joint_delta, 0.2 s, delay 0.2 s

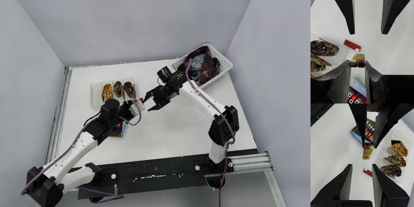R joints 32 103 98 -61 -27 91, 294 8 216, 5 56 -83, 79 49 38, 40. L joints -38 65 49 -11 10 26, 278 72 211, 59 -68 -44, -81 -49 -33, 23. Camera -128 -1 987, 48 -3 -87, -9 -100 -2

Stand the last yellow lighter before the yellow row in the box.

R540589526626688275492 L725454577240441323489
